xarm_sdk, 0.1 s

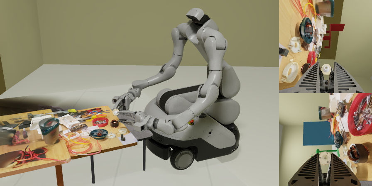R 576 24 115, 64 77 -3, -5 0 -100, 38. L 572 119 116, 64 -76 -4, 5 0 100, 45. Camera 1018 1690 864, -32 -88 -34, -94 34 0
right.set_servo_cartesian([576.2, 23.8, 114.6, -91.8, 2.3, -39.6])
right.set_gripper_position(268)
left.set_servo_cartesian([571.8, 118.7, 116.5, 92.1, 2.4, 40.2])
left.set_gripper_position(316)

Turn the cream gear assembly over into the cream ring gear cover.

right.set_servo_cartesian([577.1, 20.5, 115.4, -91.7, 2.4, -39.8])
right.set_gripper_position(217)
left.set_servo_cartesian([571.8, 118.5, 116.6, 92.1, 2.3, 40.2])
left.set_gripper_position(315)
